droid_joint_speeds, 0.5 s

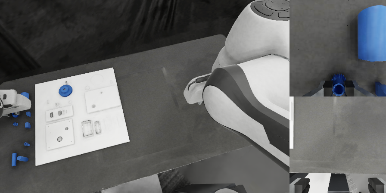R joints 1 -37 -1 -158 -1 119 46, 325 -249 316, -4 -1 -100, -1 -100 1, 77. L joints 20 46 0 -100 -1 147 69, 611 480 26, 0 0 -100, -5 -100 0, 14. Camera 167 8 790, 41 -12 -90, -30 -95 -1

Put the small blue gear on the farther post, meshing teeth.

[0.00, 0.00, 0.00, 0.00, 0.00, 0.00, 0.00, 0.00, -0.16, -0.16, -0.01, -0.02, 0.01, -0.14, -0.17, 0.88]
